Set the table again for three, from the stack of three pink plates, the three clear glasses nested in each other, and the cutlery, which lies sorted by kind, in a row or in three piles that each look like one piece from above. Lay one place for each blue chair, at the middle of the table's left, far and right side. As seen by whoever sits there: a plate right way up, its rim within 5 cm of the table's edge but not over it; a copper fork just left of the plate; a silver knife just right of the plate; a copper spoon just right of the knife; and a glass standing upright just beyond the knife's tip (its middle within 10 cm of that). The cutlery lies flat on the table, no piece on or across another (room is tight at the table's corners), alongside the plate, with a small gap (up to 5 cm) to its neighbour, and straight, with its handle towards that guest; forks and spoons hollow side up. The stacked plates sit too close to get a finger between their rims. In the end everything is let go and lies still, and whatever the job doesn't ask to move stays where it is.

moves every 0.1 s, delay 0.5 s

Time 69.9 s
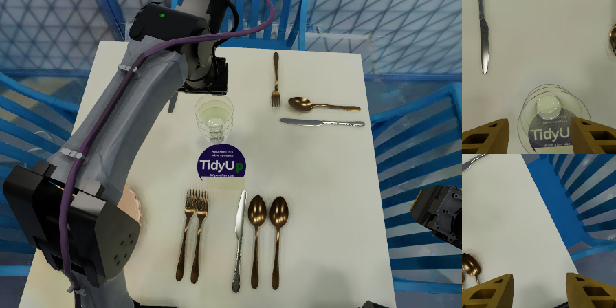C567 R578617274514590541588508453035 L487630340505593537600498492042

L530522421490496501505
L528530426491496501500
L529535432492496499500
L525539438493497499500
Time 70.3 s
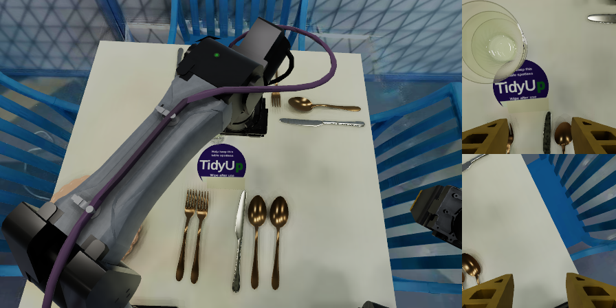C567 R578617274514590541588508453035 L503630316506596528600497492042

L522540444493498499500
L513532457494499501500
L504526467494500503500
L496519479495500504500
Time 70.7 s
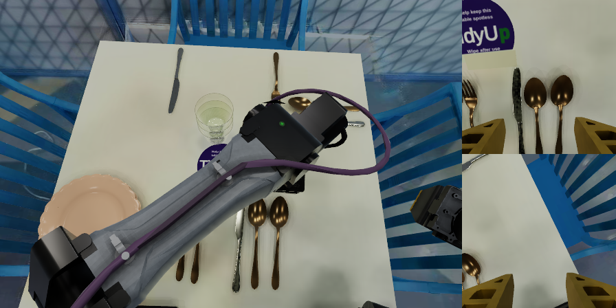C567 R578617274514590541588508453035 L517640293503598518600498490047

L491516484495500505500
L489513487495500505500
L489511487495500505500
L489511487495500505500
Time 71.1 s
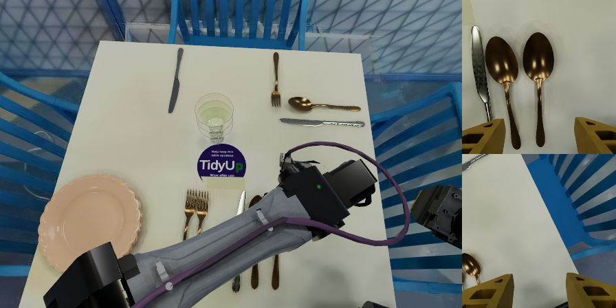C567 R578617274514590541588508453035 L525650278504599514599497489047

L489512486495500505500
L490509488495501505500
L494505492497501503500
L496502495
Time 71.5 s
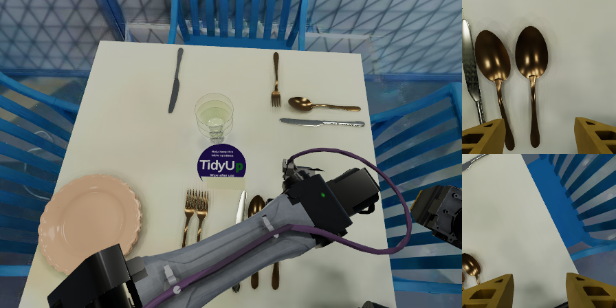C567 R578617274514590541588508453035 L527651276505599514599496490047

L495501497
L496501497
L496500498
L497500499
